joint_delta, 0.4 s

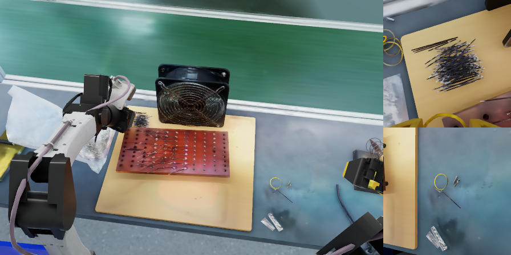R joints -49 99 96 -90 -40 -42, 279 -385 226, 47 46 -76, 0 -86 -52, 94. L joints 4 99 70 -24 11 17, 449 231 122, 60 -15 -79, -28 -96 -3, 25. Camera -116 -44 968, 54 7 -84, 13 -99 0

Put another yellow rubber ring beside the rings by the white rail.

L525620591511494487493
